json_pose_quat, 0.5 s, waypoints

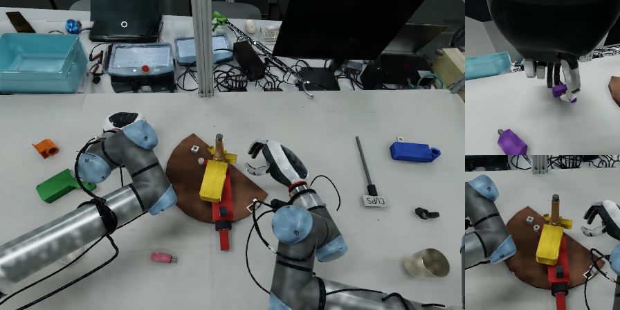R 588 -145 127, 27 88 -39, 96 -28 4, 34, tips -29 111 190, -30 160 192, -52 159 185, -19 106 114, -62 116 85. L 737 237 31, 7 -50 -86, -99 -12 -1, 41, tips -66 -100 179, -64 -161 181, -84 -159 173, -37 -102 119, -79 -117 77. Camera 186 -29 844, 50 -7 -86, -6 -100 5
{"right": {"position": [0.588, -0.145, 0.127], "rotation": [0.318, -0.662, -0.507, -0.451], "gripper": 0.034, "thumb": [-0.029, 0.111, 0.190], "index": [-0.030, 0.160, 0.192], "middle": [-0.052, 0.159, 0.185], "ring": [-0.019, 0.106, 0.114], "little": [-0.062, 0.116, 0.085]}, "left": {"position": [0.737, 0.237, 0.031], "rotation": [0.170, 0.721, -0.642, 0.197], "gripper": 0.041, "thumb": [-0.066, -0.100, 0.179], "index": [-0.064, -0.161, 0.181], "middle": [-0.084, -0.159, 0.173], "ring": [-0.037, -0.102, 0.119], "little": [-0.079, -0.117, 0.077]}}

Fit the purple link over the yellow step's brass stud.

{"right": {"gripper": 0.040, "thumb": [-0.029, 0.112, 0.190], "ring": [-0.018, 0.106, 0.114]}, "left": {"position": [0.737, 0.235, 0.026], "rotation": [0.169, 0.721, -0.642, 0.198], "gripper": 0.025, "thumb": [-0.066, -0.106, 0.176], "index": [-0.063, -0.154, 0.178]}}
